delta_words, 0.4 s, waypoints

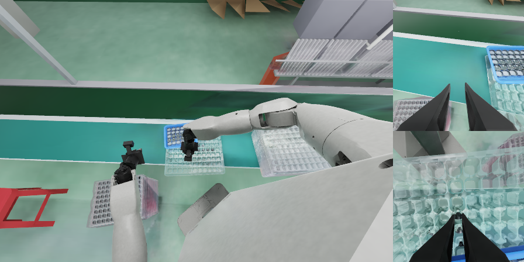R -50 868 261, -2 94 -34, -100 -1 5, 14. L -337 757 253, -10 65 76, 99 0 13, 29. Base. Head -38 63. Camera 900, -1 89 45, 100 1 0

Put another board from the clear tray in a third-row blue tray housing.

R down 3 ccw 1 close 3 L left 1 ccw 1 open 1 B500500499 E500501
